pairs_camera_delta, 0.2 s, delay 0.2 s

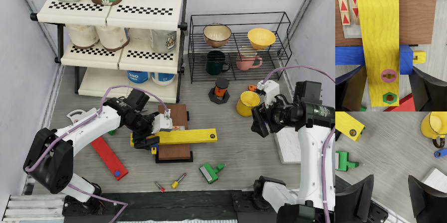R 312 38 833, -38 -6 92, 81 -50 30, 56. L -68 106 949, 55 45 71, 2 84 -54, 66. Camera 953, -1 -53 -85

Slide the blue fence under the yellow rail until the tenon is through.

R: position x=+0 y=+0 z=+0 rotation rx=+0.1 ry=+0.0 rz=+0.0 grip=-1 | L: position x=-2 y=-4 z=+3 rotation rx=+0.5 ry=-0.2 rz=+0.0 grip=-41
